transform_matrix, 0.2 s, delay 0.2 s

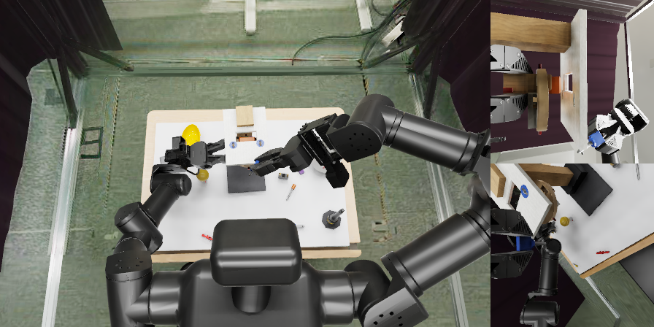R 330 -32 397, 6 64 -76, -79 50 36, 23. L 442 3 251, 4 -94 34, -100 -5 0, 28. Camera 3 16 1334, 34 -1 -94, -2 -100 1
right matrix: -0.612 -0.789 0.055 0.330 -0.584 0.497 0.642 -0.032 -0.534 0.360 -0.765 0.397; gripper: 0.023
left matrix: -0.019 -0.999 0.044 0.442 0.337 -0.048 -0.940 0.003 0.941 -0.003 0.337 0.251; gripper: 0.028

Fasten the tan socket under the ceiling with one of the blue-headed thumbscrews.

right matrix: -0.342 -0.939 0.012 0.357 -0.739 0.277 0.613 -0.014 -0.580 0.201 -0.790 0.431; gripper: 0.010
left matrix: -0.019 -0.999 0.043 0.442 0.337 -0.047 -0.940 0.003 0.941 -0.003 0.338 0.251; gripper: 0.014
